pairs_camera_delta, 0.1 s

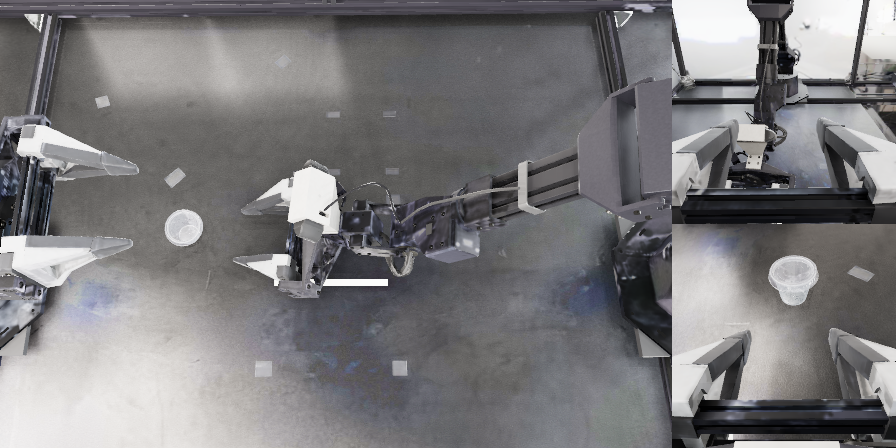R -115 14 772, -92 3 38, 10 -94 33, 60. L -182 -16 510, 100 -1 0, 0 95 -32, 60. Camera 774, -1 -31 -95

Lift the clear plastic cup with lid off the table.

R: position x=-13 y=-3 z=-9 rotation rx=+0.6 ry=-1.5 rz=+0.4 | L: position x=+0 y=+0 z=+0
